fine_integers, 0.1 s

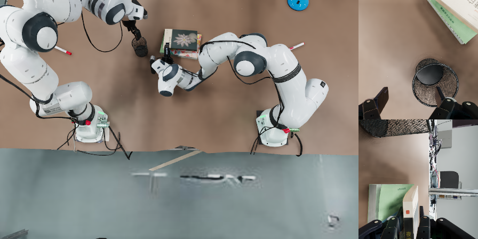R 434 94 66, 96 2 -27, 27 1 96, 27. L 469 289 128, 0 -1 -100, -76 -65 1, 76. Camera -298 11 1268, 23 0 -97, 2 -100 0
43359,9444,6582,13991,14288,10767,2678,46891,28867,12825,28477,-13064,36,7556

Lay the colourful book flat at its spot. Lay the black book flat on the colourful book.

43904,9390,7006,14681,14979,10135,6838,46927,28673,10731,28572,-13100,2,4860
